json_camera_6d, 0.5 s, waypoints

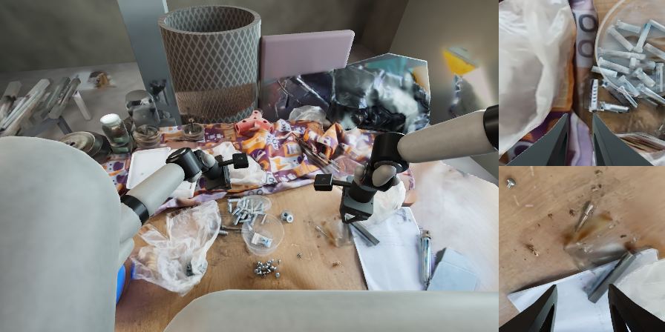R 262 128 660, -5 68 73, 36 -67 65, 43. L -69 59 787, 39 48 79, 17 80 -57, 20. Base. Camera 691, 0 -70 -71
{"right": {"position": [0.262, 0.128, 0.660], "rotation": [-0.933, -0.292, 0.209, 0.355, -0.669, 0.653], "gripper": 0.043}, "left": {"position": [-0.069, 0.059, 0.787], "rotation": [0.906, -0.356, -0.227, 0.173, 0.803, -0.570], "gripper": 0.020}, "base": [0.000, 0.000, 0.000]}

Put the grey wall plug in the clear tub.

{"right": {"position": [0.262, 0.128, 0.660], "rotation": [-0.933, -0.292, 0.209, 0.355, -0.669, 0.653], "gripper": 0.043}, "left": {"position": [-0.055, 0.088, 0.819], "rotation": [0.901, -0.371, -0.226, 0.196, 0.811, -0.552], "gripper": 0.021}, "base": [0.000, 0.000, 0.000]}
